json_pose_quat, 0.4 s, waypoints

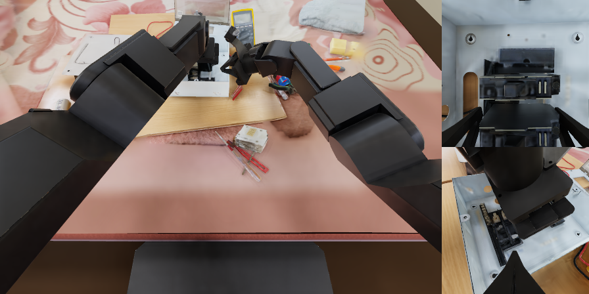R 733 18 79, 41 73 -54, 90 -42 11, 0. L 805 100 49, 42 3 -91, -1 -100 -4, 82. Base. Camera 218 27 489, 50 0 -87, 0 -100 0
{"right": {"position": [0.733, 0.018, 0.079], "rotation": [0.214, -0.726, -0.492, -0.430], "gripper": 0.000}, "left": {"position": [0.805, 0.100, 0.049], "rotation": [0.017, -0.976, 0.007, -0.217], "gripper": 0.082}, "base": [0.000, 0.000, 0.000]}

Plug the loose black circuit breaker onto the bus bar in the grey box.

{"right": {"position": [0.729, 0.015, 0.069], "rotation": [0.210, -0.741, -0.491, -0.407]}, "left": {"position": [0.800, 0.099, 0.047], "rotation": [0.019, -0.979, 0.002, -0.202], "gripper": 0.088}}
